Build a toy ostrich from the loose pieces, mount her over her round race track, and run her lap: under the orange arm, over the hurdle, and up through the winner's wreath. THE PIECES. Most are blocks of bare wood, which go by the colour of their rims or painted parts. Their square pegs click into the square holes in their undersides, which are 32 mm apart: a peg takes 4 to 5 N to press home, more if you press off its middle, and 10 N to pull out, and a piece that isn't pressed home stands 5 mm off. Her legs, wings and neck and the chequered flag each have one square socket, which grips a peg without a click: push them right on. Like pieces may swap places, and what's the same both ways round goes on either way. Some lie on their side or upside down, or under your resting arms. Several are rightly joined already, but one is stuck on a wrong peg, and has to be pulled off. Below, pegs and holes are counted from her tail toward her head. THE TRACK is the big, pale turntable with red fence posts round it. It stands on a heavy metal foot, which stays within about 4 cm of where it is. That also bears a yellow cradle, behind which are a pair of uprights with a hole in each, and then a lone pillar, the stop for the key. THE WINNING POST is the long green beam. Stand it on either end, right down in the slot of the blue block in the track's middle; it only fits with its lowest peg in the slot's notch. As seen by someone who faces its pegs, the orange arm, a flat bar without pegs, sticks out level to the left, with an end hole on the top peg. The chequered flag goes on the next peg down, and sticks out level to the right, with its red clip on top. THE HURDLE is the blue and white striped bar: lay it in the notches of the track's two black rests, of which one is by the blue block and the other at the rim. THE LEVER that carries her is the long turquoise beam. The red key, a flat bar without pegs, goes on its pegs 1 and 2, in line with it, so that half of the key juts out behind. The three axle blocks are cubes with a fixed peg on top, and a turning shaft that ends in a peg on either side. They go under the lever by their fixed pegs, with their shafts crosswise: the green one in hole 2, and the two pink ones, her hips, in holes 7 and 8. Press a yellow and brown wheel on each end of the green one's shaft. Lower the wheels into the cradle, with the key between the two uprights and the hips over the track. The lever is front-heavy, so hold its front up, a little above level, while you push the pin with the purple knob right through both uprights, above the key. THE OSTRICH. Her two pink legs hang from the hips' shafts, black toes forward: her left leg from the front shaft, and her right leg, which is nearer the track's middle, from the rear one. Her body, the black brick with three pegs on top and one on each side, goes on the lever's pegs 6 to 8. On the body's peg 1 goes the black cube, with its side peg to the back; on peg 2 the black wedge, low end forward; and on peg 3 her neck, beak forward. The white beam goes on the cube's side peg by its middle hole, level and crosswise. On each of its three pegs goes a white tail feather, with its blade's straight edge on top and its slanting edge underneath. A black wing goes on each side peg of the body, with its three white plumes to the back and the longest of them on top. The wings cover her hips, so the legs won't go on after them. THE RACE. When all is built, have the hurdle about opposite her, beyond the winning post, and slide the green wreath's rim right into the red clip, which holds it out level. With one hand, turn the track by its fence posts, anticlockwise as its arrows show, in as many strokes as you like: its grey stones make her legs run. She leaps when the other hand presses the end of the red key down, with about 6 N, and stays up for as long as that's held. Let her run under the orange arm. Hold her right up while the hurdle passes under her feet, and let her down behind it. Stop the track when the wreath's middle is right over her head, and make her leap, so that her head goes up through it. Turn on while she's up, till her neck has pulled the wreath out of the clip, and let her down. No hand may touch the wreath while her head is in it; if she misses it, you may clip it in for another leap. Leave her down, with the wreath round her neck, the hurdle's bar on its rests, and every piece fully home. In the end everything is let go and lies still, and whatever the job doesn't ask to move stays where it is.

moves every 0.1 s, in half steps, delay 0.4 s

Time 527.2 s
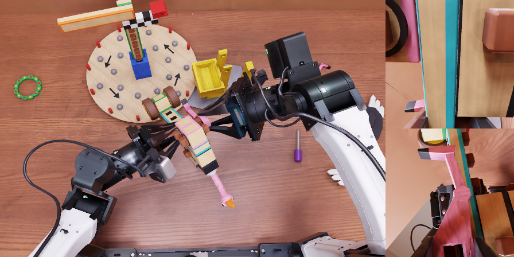C571 R510642309417555497545564437028 L500657310584501554537573442027

R498492505
R500494504
R500494504
R500494504
R500494504
R500494504
R499494503
R499496503
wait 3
R497498497501498502490
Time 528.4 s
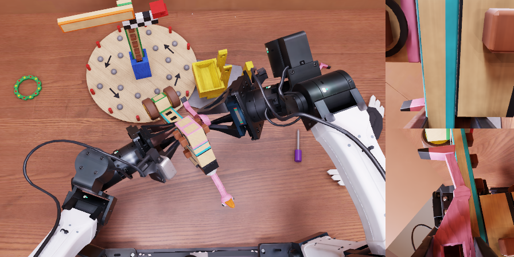C571 R510642309417555498544565438028 L500657310584501554537573442027

R493498494
R492498490501496502490
R491500486
R491500486498494501490
R490502485
R491502486496494501490
R492500486
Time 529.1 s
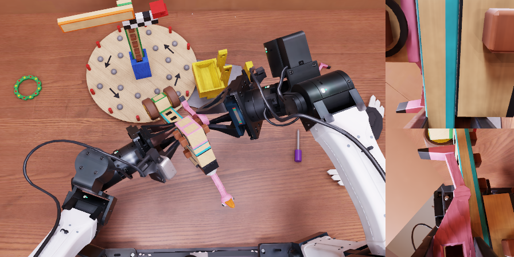C571 R509641309416555498545566440028 L500657310584501554537573442027

R496500491
R496500491
R496500491
R496500491
R496500491
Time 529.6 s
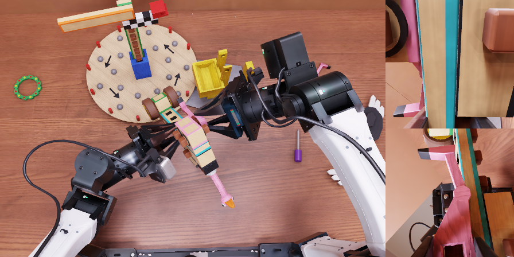C571 R508641308417555497546566441028 L500657310584501554536573442027

R495500491
R495500493
R495500493
R495500493
R495500493
R495500493
R495500493
R495500493
R495500493
R496500495
R497500497
R497500497
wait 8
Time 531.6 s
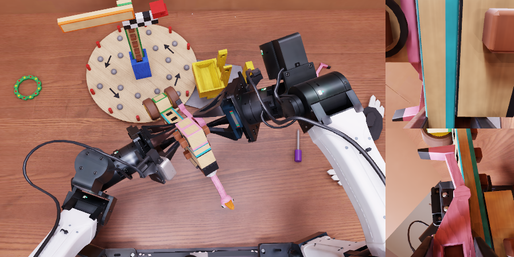C571 R508641307416555496546566440028 L500657309585500553536573442027

hold
R495498493498504501490 L499500498500496500490
R489496487499506503490 L499498496498490501490
R487494482498502505490 L498498501498490501490
R487492471496498506490 L504500499
R485492465494492507490 L508504499
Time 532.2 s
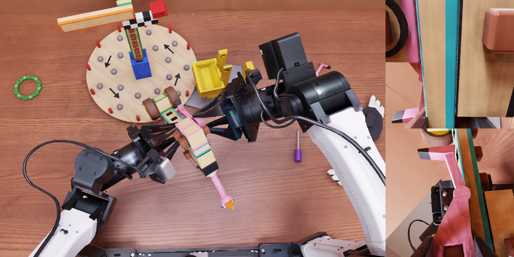C571 R507641307416554495545566440028 L500656310584500554537573443027

R479490456493486509490 L509506501
R484492463496490506490 L506506500
R487496471497492503490 L506506498
R491498476497494503490 L506506498
R492500479498496501490 L504506499
